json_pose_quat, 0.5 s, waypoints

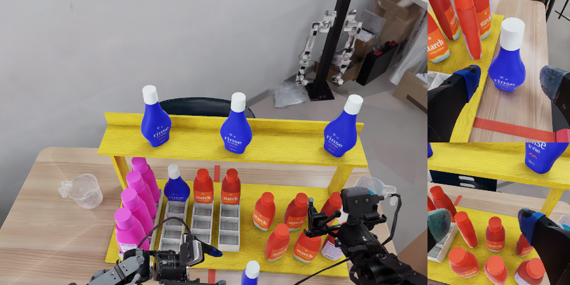R 304 -249 325, 93 22 -30, 23 -97 1, 67. L 194 -27 176, 15 -93 -34, -99 -17 2, 59. Camera -79 -25 940, 65 4 -76, 5 -100 0
{"right": {"position": [0.304, -0.249, 0.325], "rotation": [0.067, -0.800, -0.096, -0.589], "gripper": 0.067}, "left": {"position": [0.194, -0.027, 0.176], "rotation": [0.377, 0.627, -0.524, 0.435], "gripper": 0.059}}

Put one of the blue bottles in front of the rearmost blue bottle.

{"right": {"rotation": [0.068, -0.800, -0.096, -0.588], "gripper": 0.068}, "left": {"position": [0.194, -0.038, 0.170], "rotation": [0.388, 0.608, -0.550, 0.421]}}
